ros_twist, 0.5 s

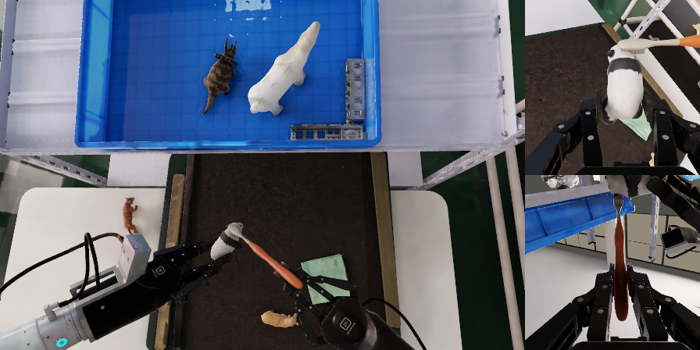R 418 27 350, 58 81 9, -81 58 5, 13. L 445 151 268, 49 -72 -49, -55 -69 47, 41. Camera 446 8 895, 23 11 -97, 7 -99 -10

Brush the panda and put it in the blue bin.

right_twist: {linear: {x: 0.008, y: 0.015, z: -0.007}, angular: {x: 0.00, y: 0.00, z: 0.00}}
right_gripper: {position: 0.000}
left_twist: {linear: {x: 0.000, y: 0.000, z: 0.000}, angular: {x: 0.00, y: 0.00, z: 0.00}}
left_gripper: {position: 0.000}
